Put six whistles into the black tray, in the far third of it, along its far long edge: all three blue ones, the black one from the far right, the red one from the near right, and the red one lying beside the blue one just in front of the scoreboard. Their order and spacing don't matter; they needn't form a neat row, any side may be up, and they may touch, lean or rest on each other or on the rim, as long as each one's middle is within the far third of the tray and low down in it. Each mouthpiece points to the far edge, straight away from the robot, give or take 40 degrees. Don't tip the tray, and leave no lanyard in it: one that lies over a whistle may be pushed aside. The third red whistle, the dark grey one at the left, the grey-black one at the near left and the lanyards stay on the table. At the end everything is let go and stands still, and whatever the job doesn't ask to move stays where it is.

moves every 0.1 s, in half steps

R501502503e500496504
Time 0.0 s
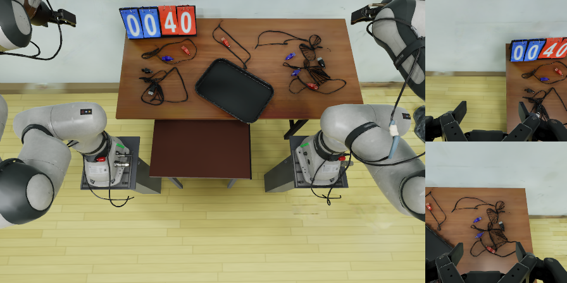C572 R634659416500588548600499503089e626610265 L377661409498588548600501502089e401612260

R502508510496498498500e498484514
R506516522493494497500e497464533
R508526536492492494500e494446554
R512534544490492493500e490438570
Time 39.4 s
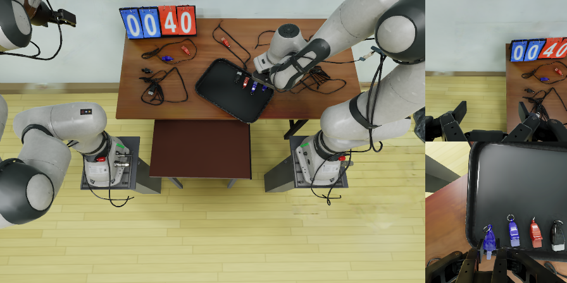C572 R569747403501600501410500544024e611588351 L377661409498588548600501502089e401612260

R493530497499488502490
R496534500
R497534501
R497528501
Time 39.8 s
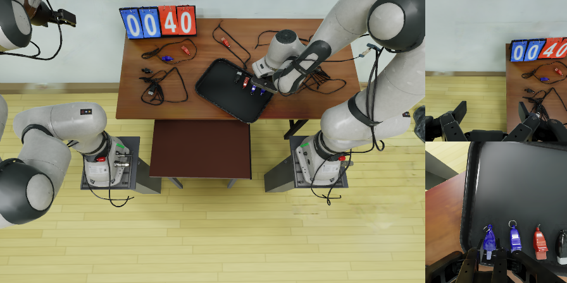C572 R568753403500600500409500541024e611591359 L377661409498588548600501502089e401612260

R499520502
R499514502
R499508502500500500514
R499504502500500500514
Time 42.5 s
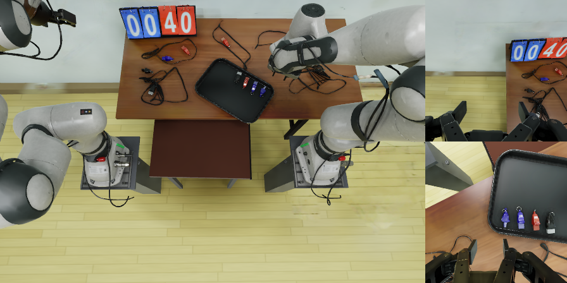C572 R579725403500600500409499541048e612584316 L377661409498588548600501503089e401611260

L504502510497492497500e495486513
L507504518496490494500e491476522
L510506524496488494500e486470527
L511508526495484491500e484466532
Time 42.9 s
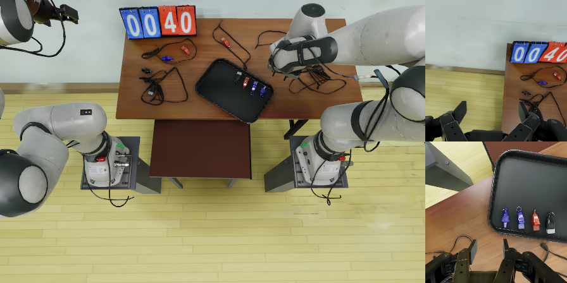C572 R579725403500600500409499541048e612584316 L379662412498589545599496511089e400607264

L515510530493482491500e484462539
L517512536493480491500e484456548
L520516541493476491500e484456554
L525520543492474488500e483456560
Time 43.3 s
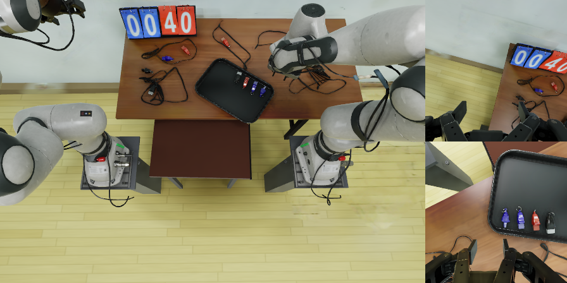C572 R579725403500600500409499541048e612584316 L383665419499591540595489528089e397599274

L528524547492474488500e482454568
L531528550490472487500e483454575
L537534551489470489500e486458579
L541538552489468489500e487462586
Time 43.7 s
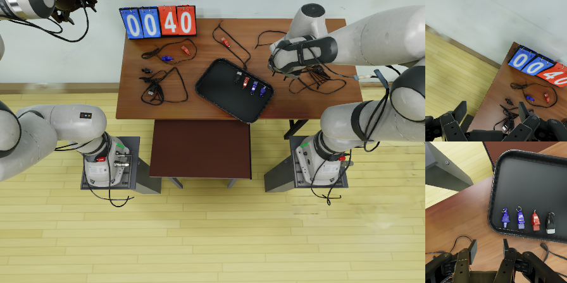C572 R579725403500600500409499541048e612584316 L389671427500594534587483546089e394591286

L544542554491466490500e490466589
L547550553491466490500e493470593
L552554551489466491500e498476597
L558560548489466491500e503482601
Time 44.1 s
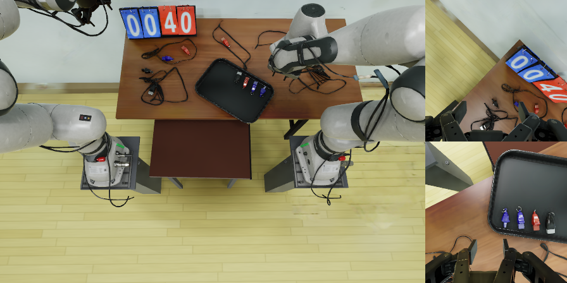C572 R579725403500600500409499541048e612584316 L400683439500597526569481570089e392584308

L559564549491466492500e506488603
L562568544491466492500e508494599
L564574538490466493500e512500599
L564576534490466493500e517506598
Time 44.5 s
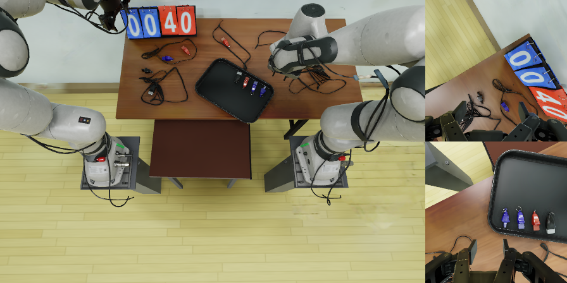C572 R579725403500600500409499541048e612584316 L414698447500598518547484587089e394584328

L566580528489468495500e519512593
L564580523491468496500e521518589
L566580519491468496500e523522584
L564580512491470496500e524526577
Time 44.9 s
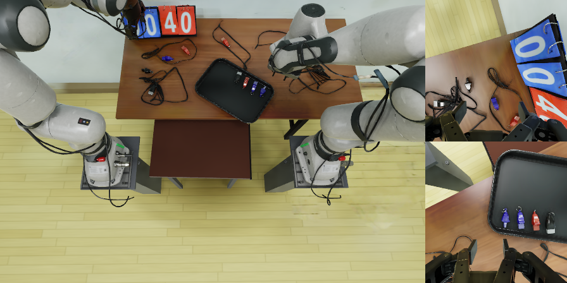C572 R579725403500600500409499541048e612584316 L426713450500599512527488596089e398587344

L560578508491472496500e526528572
L554574506492474499500e526530566
L550572500494474499500e525530559
L549568497494476499500e523530553
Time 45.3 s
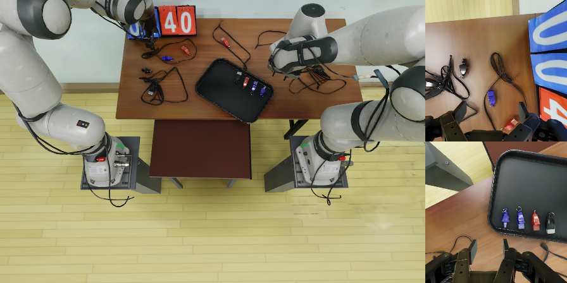C572 R579725403500600500409499541048e612584316 L439731450500600505505495600089e404593359

L543562496494480499500e522530546
L535552495494482499500e520528539
L530544495496486500500e517524531
L524536495497488501500e514518523
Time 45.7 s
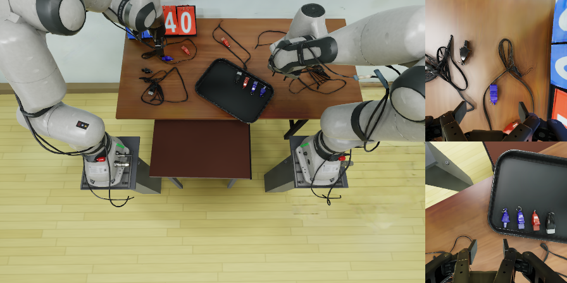C572 R579725403500600500409499541048e612584316 L445740448500600501493499600089e408598366

L517526496498492499500e510514517
L509516499e504508510
L504506502e502504505
hold
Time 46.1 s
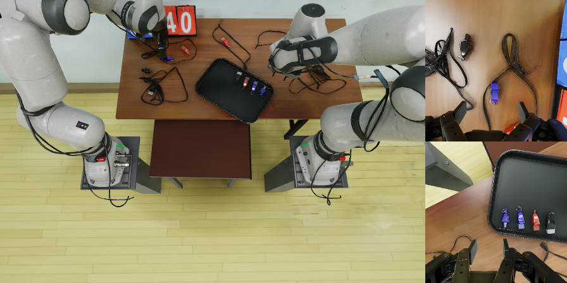C572 R579725403500600500409499541048e612584316 L447744448500600500490500599089e409600368

hold
hold
hold
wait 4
L500506500500498500460
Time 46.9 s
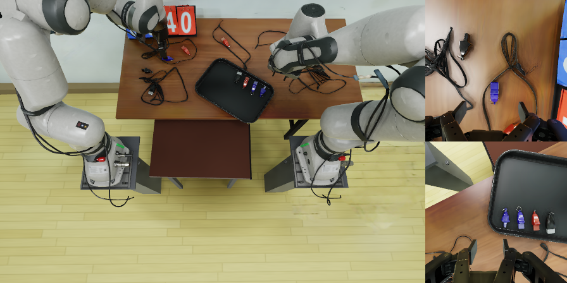C572 R579725403500600500409499541048e612584316 L448744448501600500490500599088e409600368

L500512500499498502460
L500520500499498502460
L501522503502498501464
L498524504502500501474
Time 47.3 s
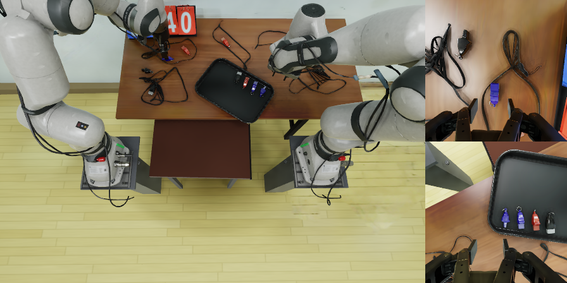C572 R579725403500600500409499541048e612584316 L448747448500600500489501599056e410602370

L497526501502500501485
L497532501499500502494
L499534502
L498530504
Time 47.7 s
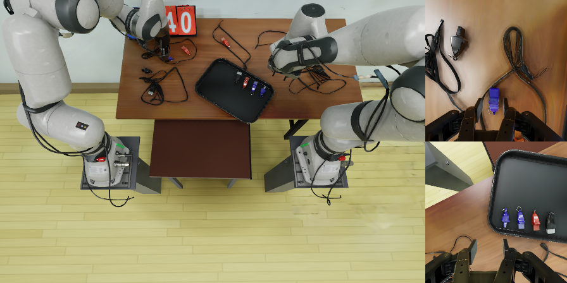C572 R579725403500600500409499541048e612584316 L448755448500600499489501599040e411605374

L501522503
L499512502502498501460
L499506502502498501460
L497502501502500501464
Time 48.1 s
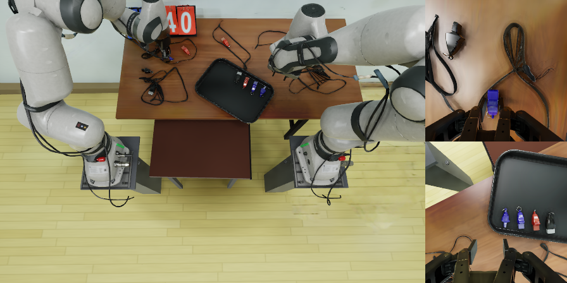C572 R579725403500600500409499541048e612584316 L448757448500600500488500599022e412607375

L497500501502500501474
L498500499500500500483
L498500499500500500483
L498494499500500500483
L498486499
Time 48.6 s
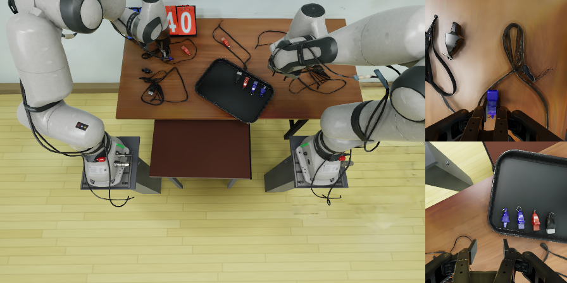C572 R579725403500600500409499541048e612584316 L448757448500600500488500599017e412606375

L498470499
L499458497
L499450497
L500450496
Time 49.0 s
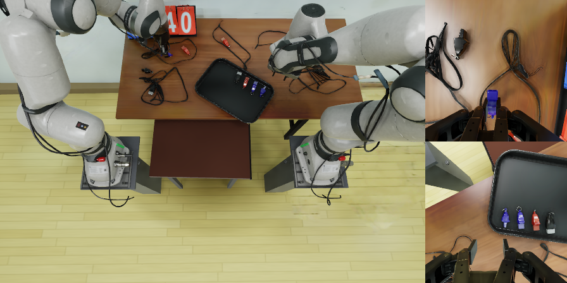C572 R579725403500600500409499541048e612584316 L448748448500600500488500599017e411603371

L499472497
L499492497
L501506498
hold
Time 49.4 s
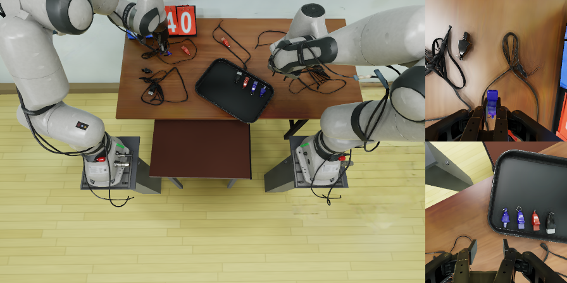C572 R579725403500600500409499541048e612584316 L448746448500600500488500599017e410601369

hold
hold
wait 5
L512498497500512500490
L525498493500522500490
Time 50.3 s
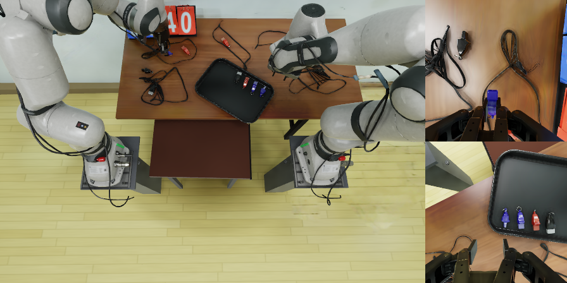C572 R579725403500600500409499541048e612584316 L449746447500600500494500600017e410601369

L541498489500530500490
L548500490499536502490
L554500490499538502490
L554502490502538501490
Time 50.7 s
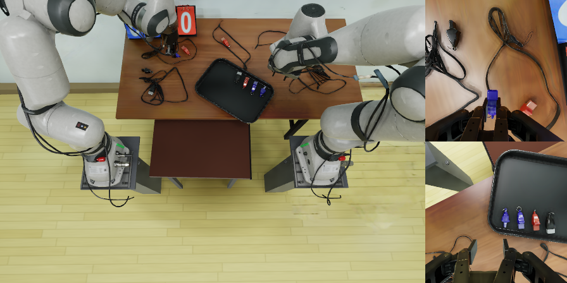C572 R579725403500600500409499541048e612584316 L460745445500600500521500598017e412602370

L551502491502536501490
L550504489500536500490
L553504492500536500490
L551504491500536500490
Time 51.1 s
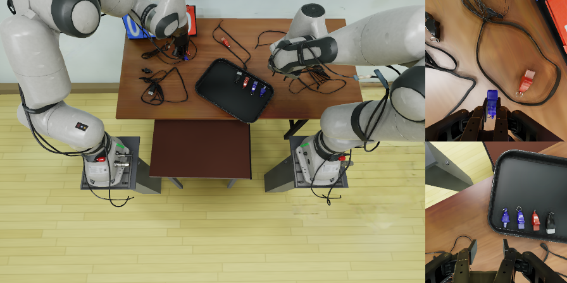C572 R579725403500600500409499541048e612584316 L470745442501600500544500590017e414603370

L552502490499538502490
L552502490499538502490
L554502490500536500490
L552504490500536500490
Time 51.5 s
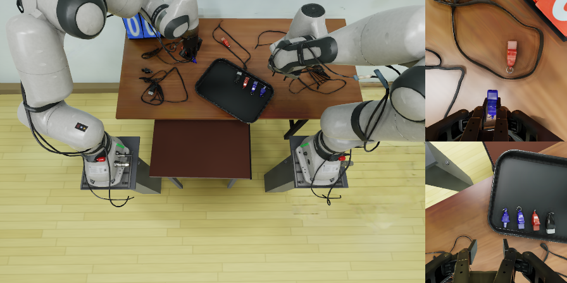C572 R579725403500600500409499541048e612584316 L482745439501600500570500571017e418606372

L552504490500536500490
L553502492502536501490
L553502492502536501490
L552504490499536502490
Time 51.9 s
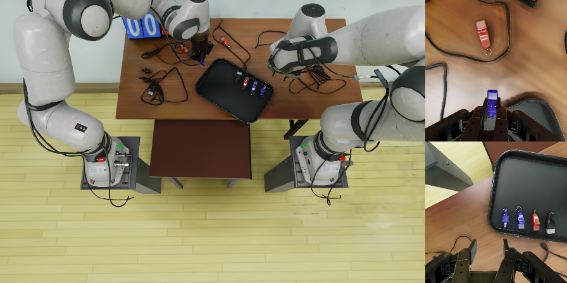C572 R579725403500600500409499541048e612584316 L493745436501600500587500549017e421609373

L554504490499538502490
L553504492500538500490
L554504490500536500490
L552504490500536500490
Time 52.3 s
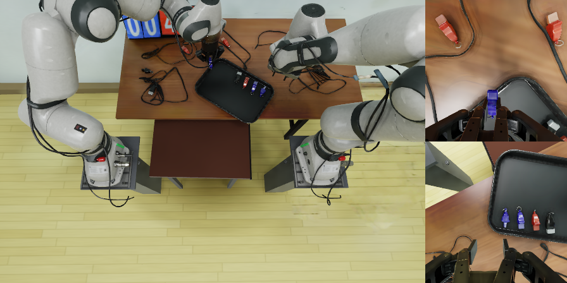C572 R579725403500600500409499541048e612584316 L504745434501600499597499523017e424613376

L554504490502536501490
L554502490502536501490
L552502490499538502490
L553502492499538502490
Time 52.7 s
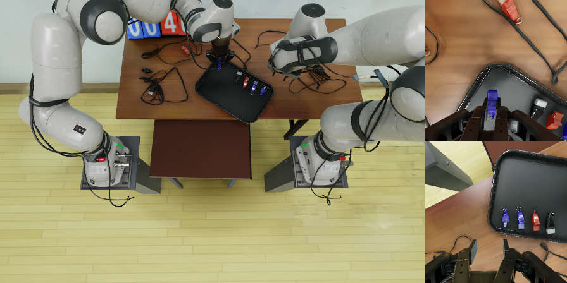C572 R579725403500600500409499541048e612584316 L516745431500600499600500494017e428617377

L551504493500536500490
L547506492502536501490
L537512494500530500490
L532518496500524500490
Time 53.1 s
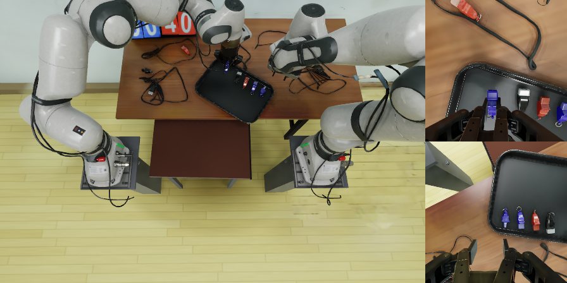C572 R579725403500600500409499541048e612584316 L525746429501600499595499470017e432622378

L522530500500512500490
L515538500
L508536501
L506530502
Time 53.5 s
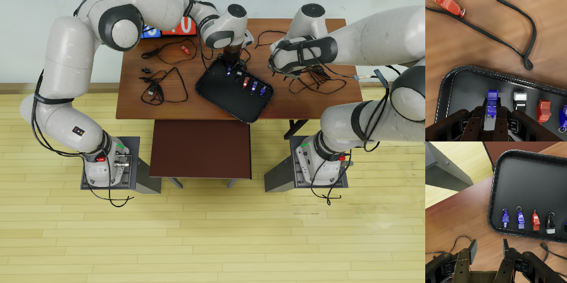C572 R579725403500600500409499541048e612584316 L527753428501600499594499467017e435627380

L500520504
L502516505
L503512503502500501515
L502508501502500501515
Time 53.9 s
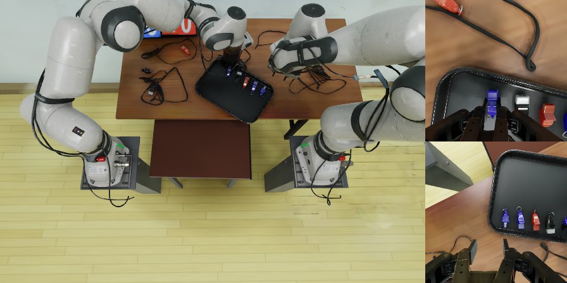C572 R579725403500600500409499541048e612584316 L527755428500600499594499467021e435629381

L501504503502500501515
L501504503502500501506
L501496503
L501488503
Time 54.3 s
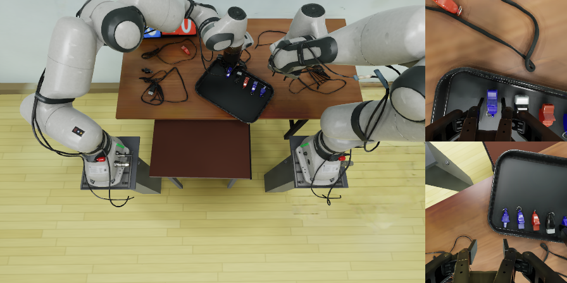C572 R579725403500600500409499541048e612584316 L527755428500600499594499467032e435628380

L499470502
L498456499
L497450497500498500509
L497454497500500500509
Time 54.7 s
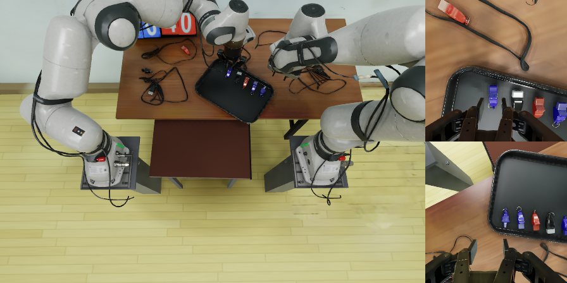C572 R579725403500600500409499541048e612584316 L528746429500600500594500467038e434624379

L497476497498500499506
L499496497
L498506499
L500504500
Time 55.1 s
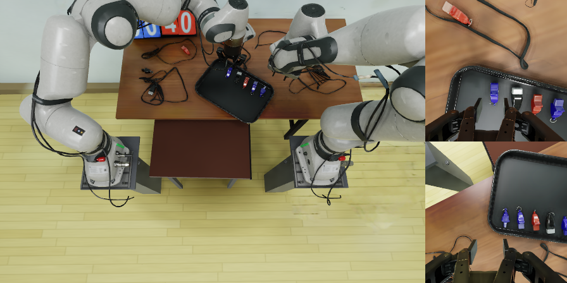C572 R579725403500600500409499541048e612584316 L527744429500600499595499467041e433623378

hold
hold
L487502510502492501500e497498501
L449506539503474503500e484488502
L398508576507450505500e469474502
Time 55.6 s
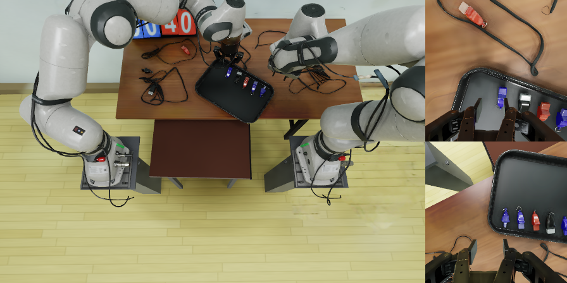C572 R579725403500600500409499541048e612584316 L524744432499600500597501476041e432622378

L353506600508430501500e452462501
L329502601511422500500e444456498
L321500589511420500500e447456492
L333496575511424500500e455462489
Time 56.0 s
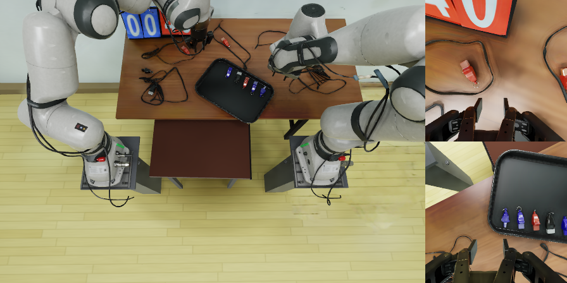C572 R579725403500600500409499541048e612584316 L484745456496600506592502539041e420614378

L367494552509440499500e465470490
L419496526504464500500e480482491
L476498505502486501500e495492496
L503500497
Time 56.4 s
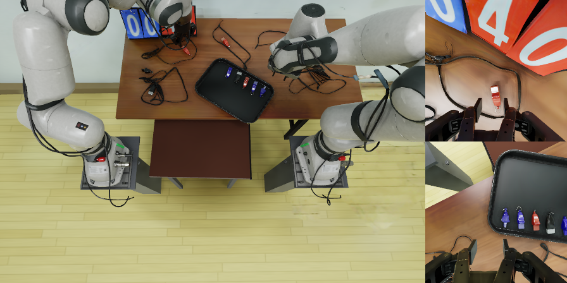C572 R579725403500600500409499541048e612584316 L469744461494600508581500559041e416610377

L505500498
L497500503
L497500503
hold
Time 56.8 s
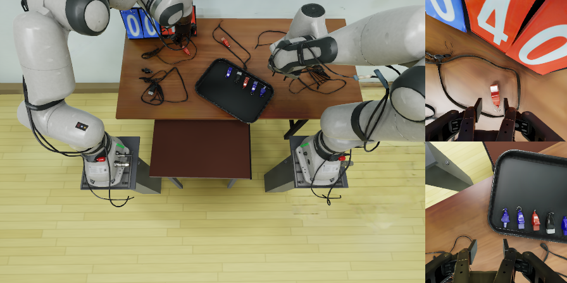C572 R579725403500600500409499541048e612584316 L470744461494599508581500559041e416610377

hold
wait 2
L500510500502492496500
L502520501502482494500
L504534502503474493500
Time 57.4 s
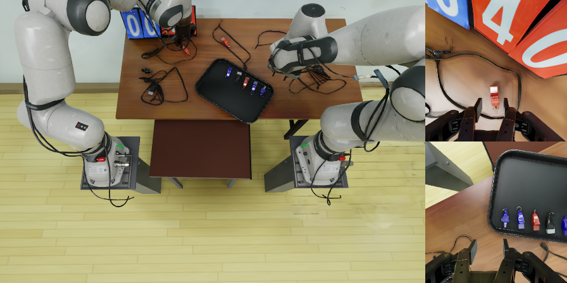C572 R579725403500600500409499541048e612584316 L470747461495599509575498566041e416611378

L504540500503472493500
L504538500502484494500
L501536498
L499526502
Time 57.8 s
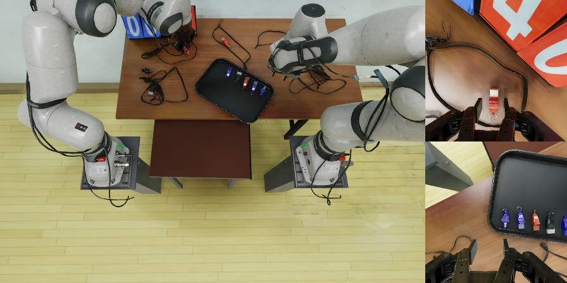C572 R579725403500600500409499541048e612584316 L470754461497600509568495573041e418615380

L501520503
L501512503502500501460
L502508501502500501460
L502504501500500500463
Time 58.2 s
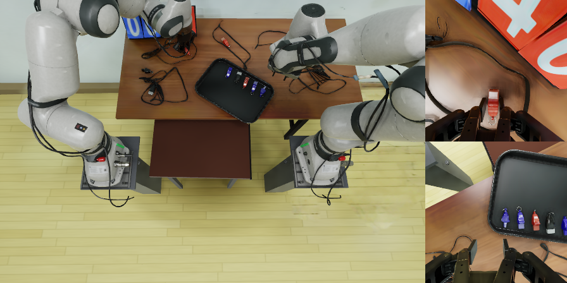C572 R579725403500600500409499541048e612584316 L471757461497599510568495573022e419616381

L499502502501500498473
L499500502501500498483
L500500500500500500483
L499494497500500500483
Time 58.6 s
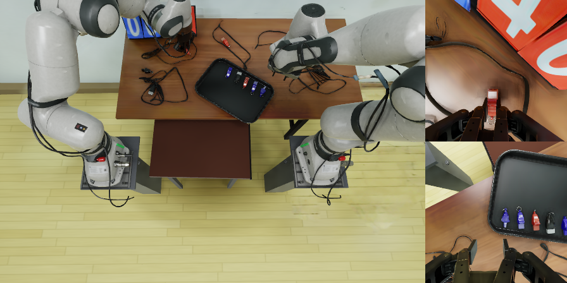C572 R579725403500600500409499541048e612584316 L471757461497599510568494573017e419617381

L499486497
L498470499
L498458499
L499450497
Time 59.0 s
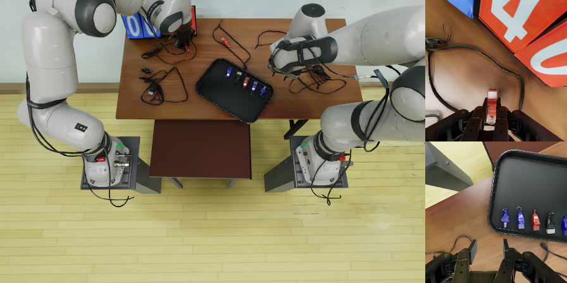C572 R579725403500600500409499541048e612584316 L471751462497599511568494573017e418613379

L500450496
L498472495
L497492497
L499504497
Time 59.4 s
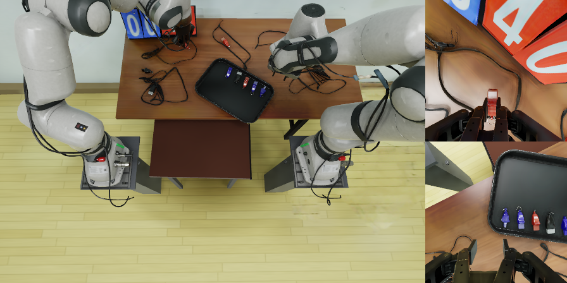C572 R579725403500600500409499541048e612584316 L470746461497599510568495573017e417610377

hold
hold
hold
hold
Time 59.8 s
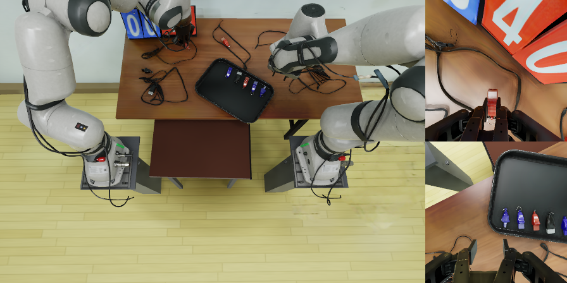C572 R579725403500600500409499541048e612584316 L471746461497599510568494573017e417610377

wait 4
L512502492500512500490
L525500487499522502490
L542500477499530502490
L550500474499536502490
